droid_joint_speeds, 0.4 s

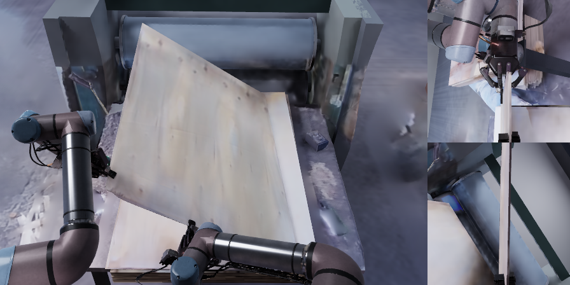R joints 157 -87 105 -15 156 -54, 299 81 378, 100 0 -3, 2 -54 84, 4. L joints 102 -88 67 -32 -139 36, 364 338 546, -22 -82 -53, -3 55 -84, 4. Camera -556 20 1494, 75 -1 -66, 0 -100 1

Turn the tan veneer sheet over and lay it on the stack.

[0.14, -0.07, 0.07, 0.00, -0.09, -0.01, 1.00, 0.26, -0.27, 0.24, 0.07, 0.01, 0.03, 1.00]
